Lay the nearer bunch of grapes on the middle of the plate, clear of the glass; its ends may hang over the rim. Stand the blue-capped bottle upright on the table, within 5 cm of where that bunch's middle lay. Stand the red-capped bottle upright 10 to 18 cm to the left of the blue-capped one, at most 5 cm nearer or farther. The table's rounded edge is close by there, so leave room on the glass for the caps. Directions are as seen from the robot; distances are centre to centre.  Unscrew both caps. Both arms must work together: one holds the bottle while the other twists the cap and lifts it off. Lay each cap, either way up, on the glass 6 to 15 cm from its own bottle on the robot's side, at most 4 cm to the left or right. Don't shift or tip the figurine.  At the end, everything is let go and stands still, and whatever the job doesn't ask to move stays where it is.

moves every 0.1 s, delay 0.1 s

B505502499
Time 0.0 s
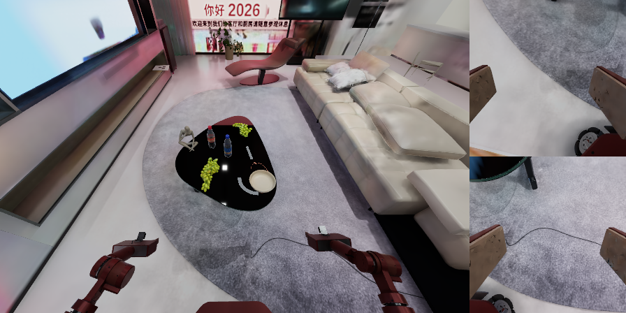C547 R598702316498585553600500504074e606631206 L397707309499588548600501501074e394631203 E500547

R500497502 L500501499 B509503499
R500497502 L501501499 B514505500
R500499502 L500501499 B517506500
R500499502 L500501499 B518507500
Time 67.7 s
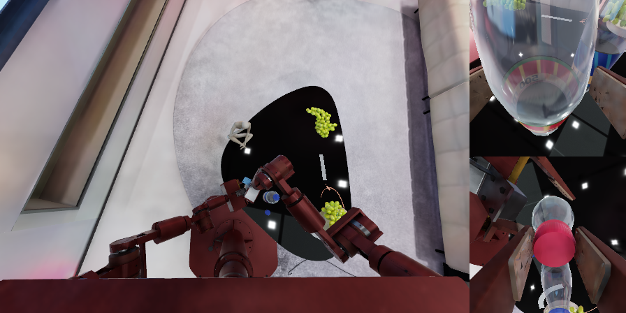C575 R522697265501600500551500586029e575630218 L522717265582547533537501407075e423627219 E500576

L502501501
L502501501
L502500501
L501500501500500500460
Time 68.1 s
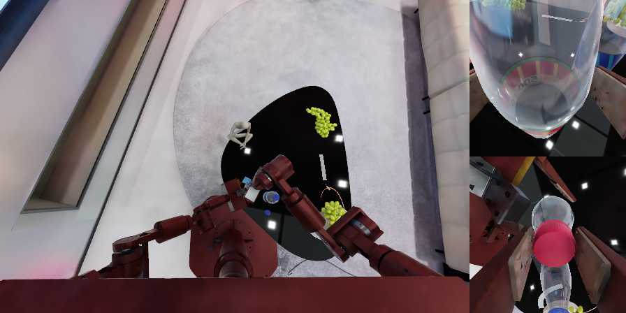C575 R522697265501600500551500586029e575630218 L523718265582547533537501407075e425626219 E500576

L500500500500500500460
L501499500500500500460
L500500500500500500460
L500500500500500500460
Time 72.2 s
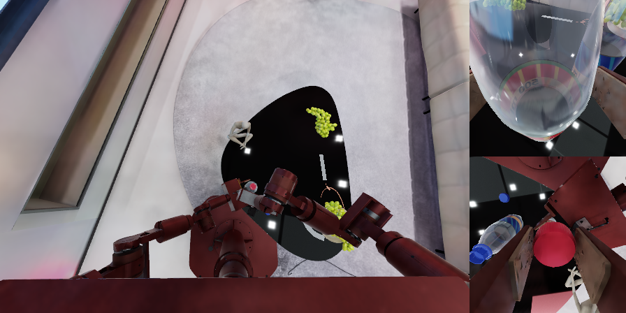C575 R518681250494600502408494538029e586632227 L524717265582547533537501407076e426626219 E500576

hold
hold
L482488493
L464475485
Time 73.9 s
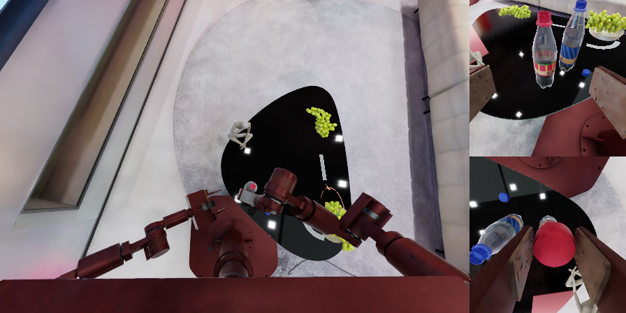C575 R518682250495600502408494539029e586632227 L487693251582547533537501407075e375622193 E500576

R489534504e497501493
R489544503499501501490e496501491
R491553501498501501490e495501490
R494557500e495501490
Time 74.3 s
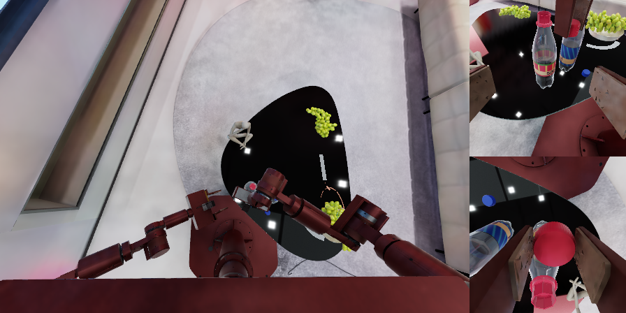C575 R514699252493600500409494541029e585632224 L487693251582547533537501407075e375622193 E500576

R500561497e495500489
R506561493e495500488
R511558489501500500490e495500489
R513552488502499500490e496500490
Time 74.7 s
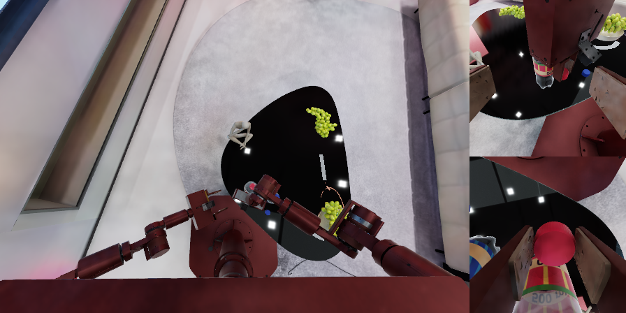C575 R515725250493600500409493541029e582632220 L487693251582547533537501407075e375622193 E500576

R517546487501499499490e495500491
R515536488501499499490e495499493
R512526490501498499490e496500495
R507514494e498500497
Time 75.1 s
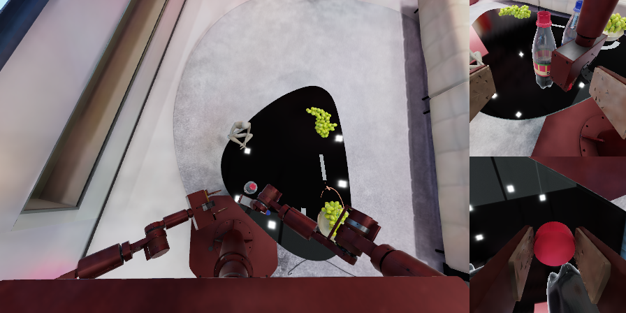C575 R521743244494600502409494540029e580632216 L487693251582547533537501407075e375622193 E500576

R502504498e499500499
hold
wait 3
R500506500
R500512500
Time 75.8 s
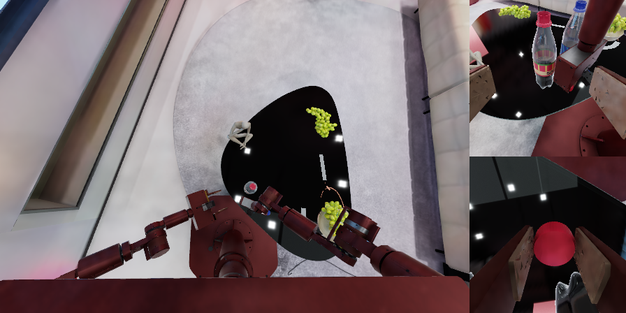C575 R523746243494600502408494539029e579632215 L487693251582547533537501407075e375622193 E500576

R499509500
R498505501e490498495
R500505501e490497494
R500503500
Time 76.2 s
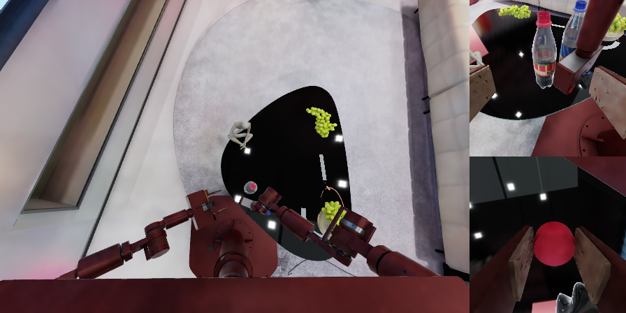C575 R523750243494600502408494538029e576631215 L487693251582547533537501407075e375622193 E500576

R500502500
R500501500501500500515
R500500500501500500515
R500500500500500500507
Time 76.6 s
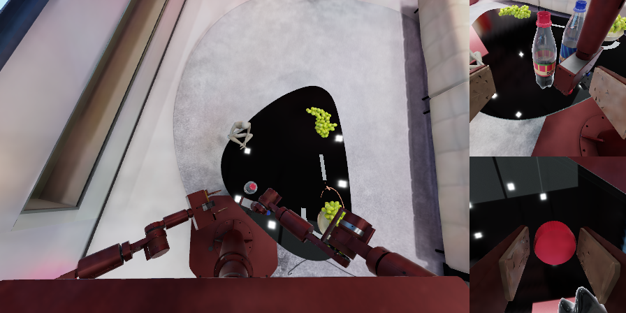C575 R523751243494600502408494538041e575631215 L487693251582547533537501407075e375622193 E500576

hold
hold
hold
R500490501
R500480500
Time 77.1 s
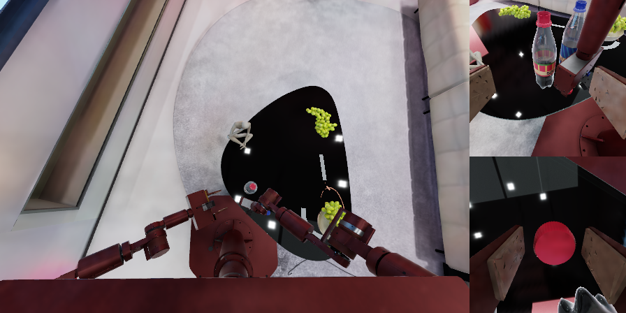C575 R522750243494600502408494538044e576631214 L487693251582547533537501407075e375622193 E500576

R501465492
R506454483
R507451480500500500530
R507452481500500500530
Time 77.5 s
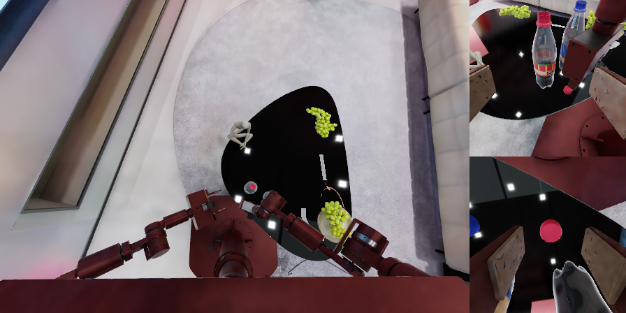C575 R523733238494600502408493538056e585632205 L487693251582547533537501407075e375622193 E500576

R506451481500500500506
R506451481
R503472490
R500494498
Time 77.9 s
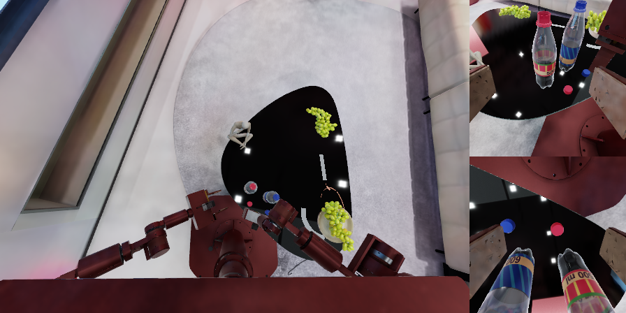C575 R525714231494600502407493537074e592631196 L487693251582547533537501407075e375622193 E500576

hold
hold
hold
hold
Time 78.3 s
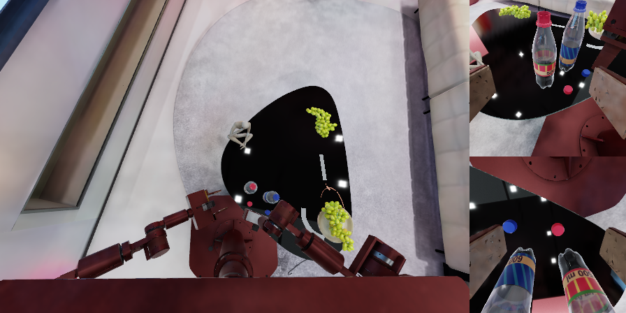C575 R525713230494600502407494537074e592631195 L487693251582547533537501407075e375622193 E500576

hold
hold
hold
hold
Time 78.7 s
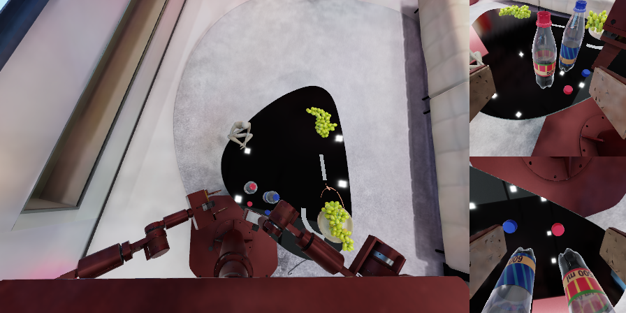C575 R525713230494600502408494538074e592631195 L487693251582547533537501407075e375622193 E500576

hold
hold
hold
hold
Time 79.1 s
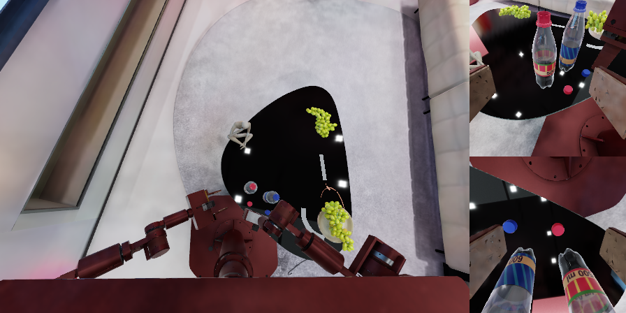C575 R525713230494600502408494538074e592631195 L487693251582547533537501407075e375622193 E500576

done
